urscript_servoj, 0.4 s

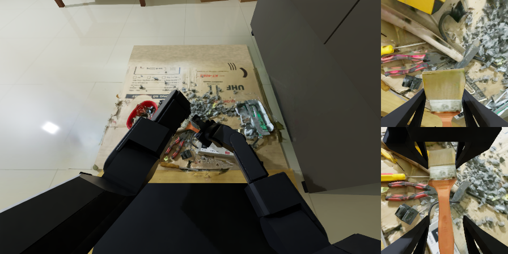R joints -10 1 18 -75 12 33 35, 542 -7 149, 51 45 -73, 78 -60 17, 48. L joints 34 4 -26 53 54 69 -51, 599 77 143, 10 -15 -98, 78 -61 17, 49. Torso joints 328. Base. Camera 220 26 745, 50 1 -86, 0 -100 -1
servoj([-0.1693, 0.0135, 0.3211, -1.3159, 0.2053, 0.5703, 0.6091]) # right
rq_move(132) # right
servoj([0.5871, 0.0706, -0.4470, 0.9265, 0.9350, 1.2077, -0.8916]) # left
rq_move(129) # left
set_torso([0.328])
set_base([0.000, 0.000, 0.0000])

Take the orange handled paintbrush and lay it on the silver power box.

servoj([-0.1747, 0.0136, 0.3294, -1.3011, 0.2095, 0.5637, 0.6011]) # right
rq_move(234) # right
servoj([0.5872, 0.0710, -0.4472, 0.9260, 0.9331, 1.2057, -0.8899]) # left
rq_move(171) # left
